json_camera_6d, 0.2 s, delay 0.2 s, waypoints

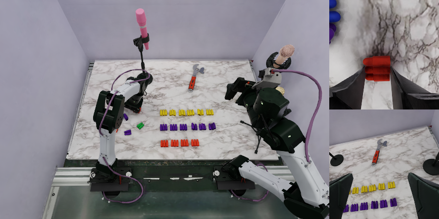R 288 -86 683, 3 -77 63, 98 14 13, 87. L -171 -3 1077, -38 40 84, 19 -85 49, 36. Camera 947, 0 -51 -86
{"right": {"position": [0.288, -0.086, 0.683], "rotation": [0.190, -0.617, -0.764, 0.981, 0.141, 0.130], "gripper": 0.087}, "left": {"position": [-0.171, -0.003, 1.077], "rotation": [-0.907, -0.345, -0.243, 0.191, -0.849, 0.492], "gripper": 0.036}}

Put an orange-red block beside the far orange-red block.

{"right": {"position": [0.289, -0.086, 0.683], "rotation": [0.191, -0.616, -0.764, 0.981, 0.142, 0.131], "gripper": 0.087}, "left": {"position": [-0.161, -0.015, 1.038], "rotation": [-0.906, -0.346, -0.243, 0.194, -0.851, 0.487], "gripper": 0.021}}
